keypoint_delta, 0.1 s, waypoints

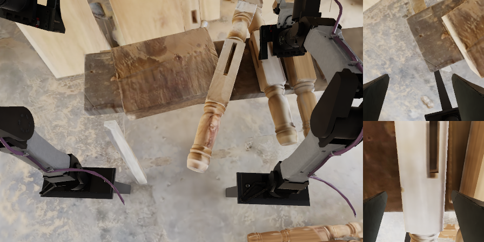R 317 712 467, -7 88 48, 99 1 12, 87. L -339 503 421, 17 85 50, 95 -1 -31, 87. Camera 815, 1 95 30, 100 -1 0

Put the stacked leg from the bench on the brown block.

R503523500498497503498498503 L500501500501499500501499501
